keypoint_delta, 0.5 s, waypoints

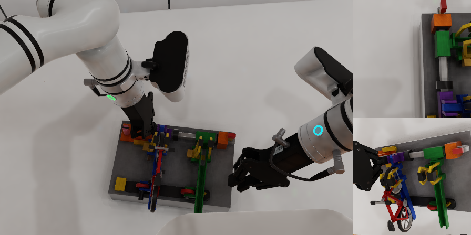R 97 594 168, -60 79 -15, 79 55 -25, 13. L -48 665 291, 21 98 -2, -12 1 -99, 0. Camera 753, 0 91 43, 100 0 0

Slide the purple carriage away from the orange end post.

R500500499504502500497497502 L514500498500500500500500500
